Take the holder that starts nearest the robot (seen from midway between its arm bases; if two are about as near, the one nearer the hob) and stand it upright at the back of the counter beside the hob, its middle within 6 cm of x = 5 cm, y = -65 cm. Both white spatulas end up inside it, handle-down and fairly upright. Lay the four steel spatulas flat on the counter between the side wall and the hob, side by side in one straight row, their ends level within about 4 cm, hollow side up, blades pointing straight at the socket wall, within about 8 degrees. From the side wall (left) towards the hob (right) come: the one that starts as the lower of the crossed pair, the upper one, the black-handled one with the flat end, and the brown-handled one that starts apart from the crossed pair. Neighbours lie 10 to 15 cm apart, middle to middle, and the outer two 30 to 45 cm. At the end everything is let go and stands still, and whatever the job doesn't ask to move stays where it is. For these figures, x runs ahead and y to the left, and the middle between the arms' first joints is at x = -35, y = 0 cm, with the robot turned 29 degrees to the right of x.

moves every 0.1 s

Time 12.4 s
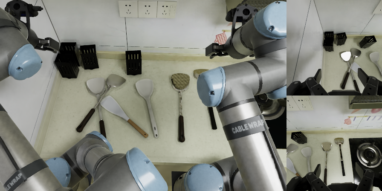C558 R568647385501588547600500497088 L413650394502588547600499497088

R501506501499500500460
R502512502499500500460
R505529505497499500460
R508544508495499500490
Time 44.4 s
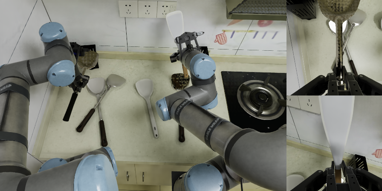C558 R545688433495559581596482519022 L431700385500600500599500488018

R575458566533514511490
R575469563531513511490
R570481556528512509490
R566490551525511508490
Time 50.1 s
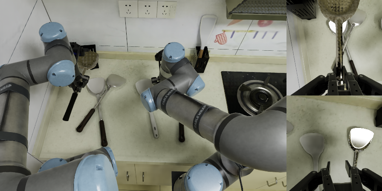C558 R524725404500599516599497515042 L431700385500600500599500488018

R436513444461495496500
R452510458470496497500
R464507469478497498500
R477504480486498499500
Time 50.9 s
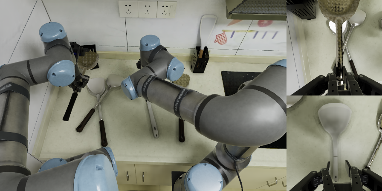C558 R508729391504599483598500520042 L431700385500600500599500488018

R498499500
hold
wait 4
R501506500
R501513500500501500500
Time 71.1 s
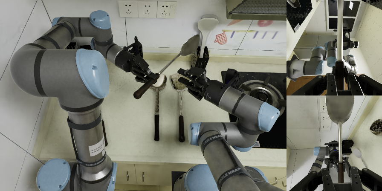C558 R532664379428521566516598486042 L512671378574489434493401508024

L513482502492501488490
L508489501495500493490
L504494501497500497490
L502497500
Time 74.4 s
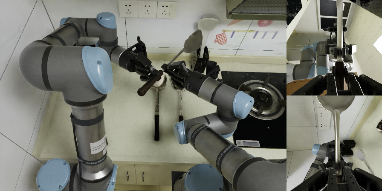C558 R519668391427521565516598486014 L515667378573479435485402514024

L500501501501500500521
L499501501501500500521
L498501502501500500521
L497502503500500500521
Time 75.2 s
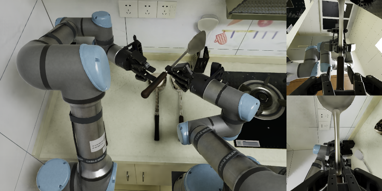C558 R522668387428524565519597485014 L510671382575484435490401512044

R497550486487486469490 L480560503509486535500
R488562491484482463490 L482567497511484541500
R486569493483480459490 L478571496512482545500
R486572494482479456490 L474572497512481546500
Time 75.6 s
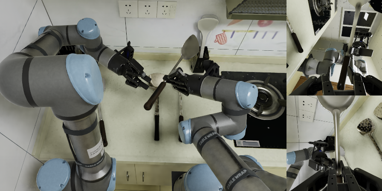C558 R520682385431551551547586478014 L505686381581515444521402504044

R489571494481478455490 L467572498513480547500
R492569494481478454490 L460571498513480547500
R496565494481478454490 L452568499513480547500
R499563495481478454490 L445566500513480547500
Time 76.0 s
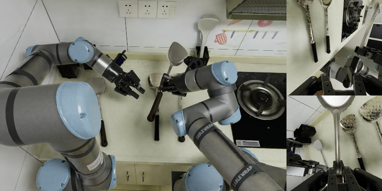C558 R518698385449580530578558478014 L496703380575552460556417500044

R503557496481478454490 L438561500513480547500
R505553497482479455490 L432557500513480548500
R507544498483481459490 L425551499514480548500
R507536499485483464490 L420546499514480548500
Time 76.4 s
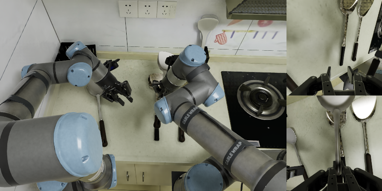C558 R519712384478597510596523486014 L481718379553581477584446503044

R506526500489486472490 L416539498514480547500
R505519500491490479490 L414532496513481546500
R503512500494493486490 L421524495512483541500
R502507500497496492490 L429517494511485536500
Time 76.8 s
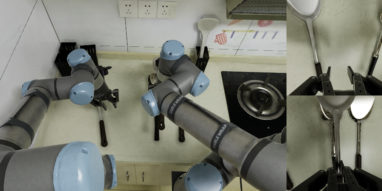C558 R520717384497600501600503495014 L461727378521597492597480513044

R501504500498498495490 L444511495508488527500
R501502500 L458506496506491520500
L473503498504494513500
L484501499502497508500
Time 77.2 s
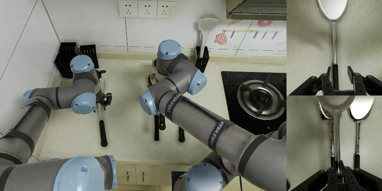C558 R521717384500600500600500496014 L450729377503600499598498520044

L492501500501498504500
L496500500
hold
hold
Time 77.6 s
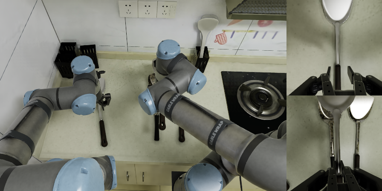C558 R521717384501600500600499496014 L448729377500600500598500522044

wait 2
L500507501
L500513502
L499530505
L499545507
L499551507
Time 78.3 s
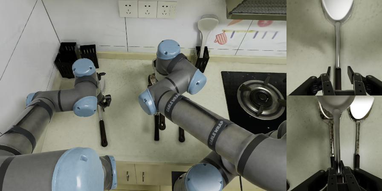C558 R521717384500600500600500496014 L448735378500600500598500522044

L499553507
L499544504
L499535502
L500525501
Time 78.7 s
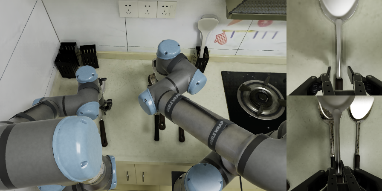C558 R520717384500600500600500496014 L448745379500600500598500522044

L500517500
L500510500500501500460
L500506500500501500460
L500503500500501500460
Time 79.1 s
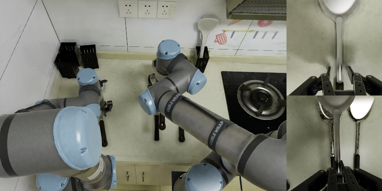C558 R521717384500600500600500496014 L448748379500600500598500522038

hold
L500501500500500500469
L500501500500500500483
L500501499500500500486
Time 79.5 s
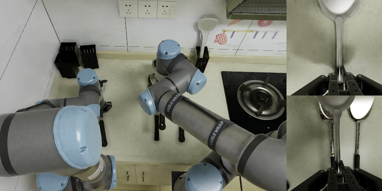C558 R521717384500600500600500496014 L448749380500600500598500521014

L500501499500500500486
L500501499500500500486
hold
hold
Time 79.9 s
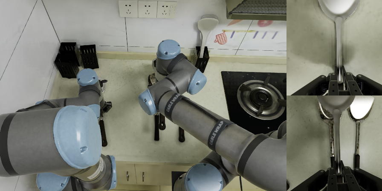C558 R521717384500600500600500496014 L448749380500600501598500521014

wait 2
L501493498
L501486498
L501478498
L500472501
L500477501
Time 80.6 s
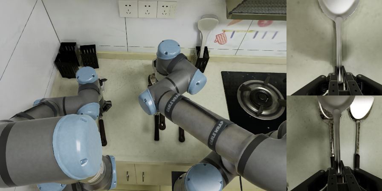C558 R521717384500600500600500496014 L448745379500600500598500521014

L500483501
L500490501
L500494501
L500497501
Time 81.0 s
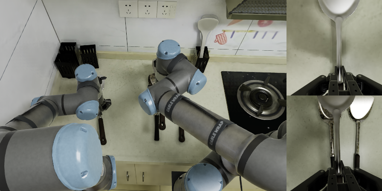C558 R521717384500600500600500496014 L448742379500600500598500521014

L500498501
hold
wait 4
L503501503500502500490
L505501506500504500490
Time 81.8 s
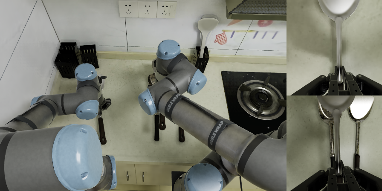C558 R521717384500600500600500496014 L448741380500600500598500521014

L512503515500511500490
L518504523500516500490
L521507528500520500490
L523509531500522500490
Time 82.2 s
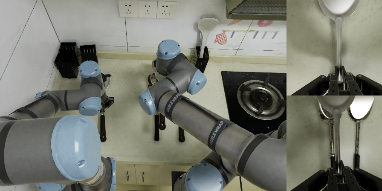C558 R521717384500600500600500496014 L451742384500600500600500510014

L520513526500518500490
L516516521500514500490
L510517513500509500490
L506518508500505500490
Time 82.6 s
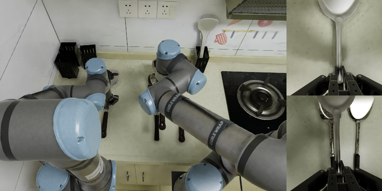C558 R521717384500600500600500496014 L455745390500600500600500497014

L503514504500503500490
L502510502
L501505500499501500525
L501502499499501500525
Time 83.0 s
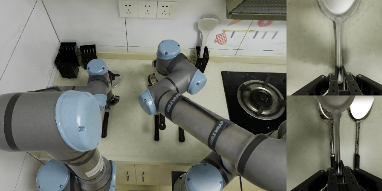C558 R521717384500600500600500496014 L456748391500600500600500496014

L500501499499500500525
L500500499500500500525
L500500499500500500516
hold
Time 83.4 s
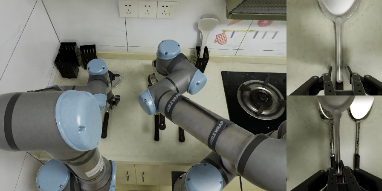C558 R521717384500600500600500496014 L456748391500600500600500495038

hold
hold
L500484500
L500468500
R495502500 L487444500
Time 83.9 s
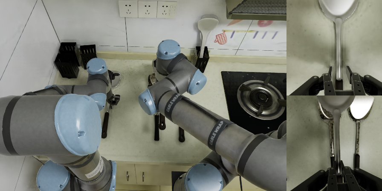C558 R521717384500600500600500496014 L456746390500600500600500495038

R491505501 L474426500
R479512502 L458415499
R469518503 L445410498
R452528504 L443417497
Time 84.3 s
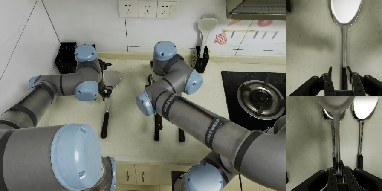C558 R516720385500600500600500496014 L447726391500600500600500495038

R439536505 L444425497
R426544506 L455442497
R417549507500501500490 L466456498
R425552507 L478471499
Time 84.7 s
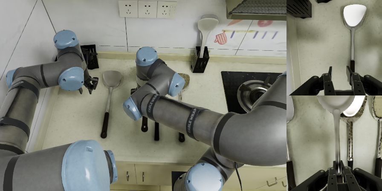C558 R500729386500600500600500496014 L436711390500600500600500495038

R435554505 L487483499
R455552503 L493491500
R472550502 L496495500
R485541501 L498497500
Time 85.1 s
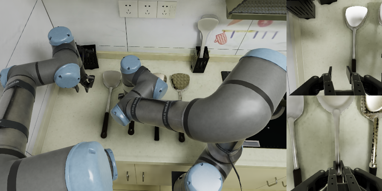C558 R487741388500600500600500495014 L434708390500600500600500495038

R494533499
R498522499
R500514499
R500507499500500500525
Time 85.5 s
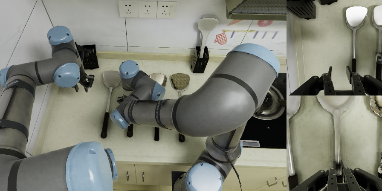C558 R486747388500600500600500495014 L433708390500600500600500495038

R500503499500500500525
R500501499500500500525
R501501499500500500525
R501501499500500500516
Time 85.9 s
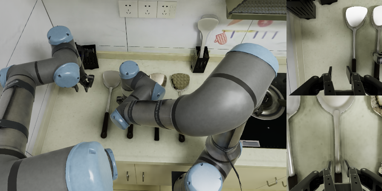C558 R486748388500600500600500495038 L433707390500600500600500495038

hold
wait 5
R500492500
R500484500
R500462500
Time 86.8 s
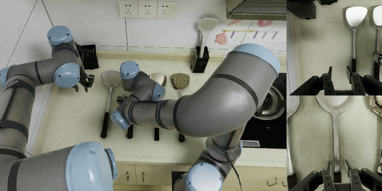C558 R487747387500600500600500495039 L433708390500600500600500495038

R499442501
R499426501
R499415500
R500425500
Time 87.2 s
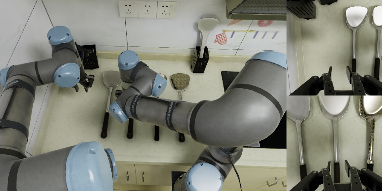C558 R486731388500600500600500495039 L433708390500600500600500495038

R500437500
R500457500
R500473500
R500485500
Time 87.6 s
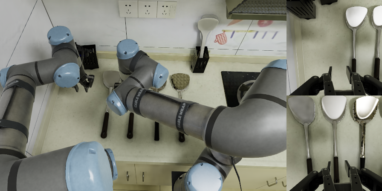C558 R486719388500600500600500495039 L433708390500600500600500495038

R500492500
R500497500
hold
hold
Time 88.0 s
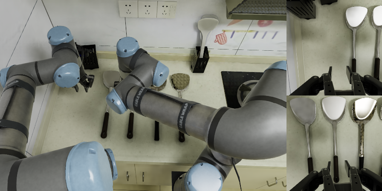C558 R486717388500600500600500495039 L433708390500600500600500495038

R499503500
R499503500
R500503500
R500503500
R501502500
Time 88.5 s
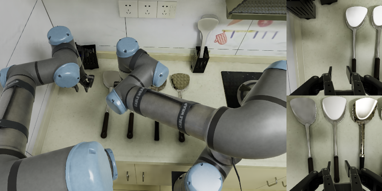C558 R486718388500600500600500495039 L433708390500600500600500495038

hold
hold
hold
hold
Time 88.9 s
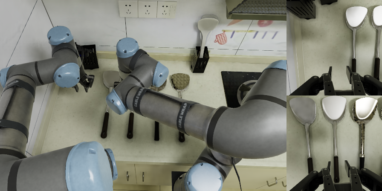C558 R486718388500600500600500495039 L433708390500600500600500495038

hold
hold
hold
hold
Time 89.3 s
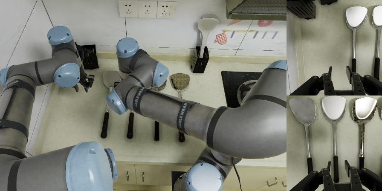C558 R486718388500600500600500495039 L433708390500600500600500495038

hold
hold
hold
hold
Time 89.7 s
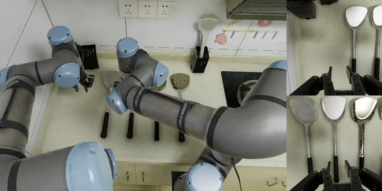C558 R486718388500600500600500495039 L433708390500600500600500495038

done
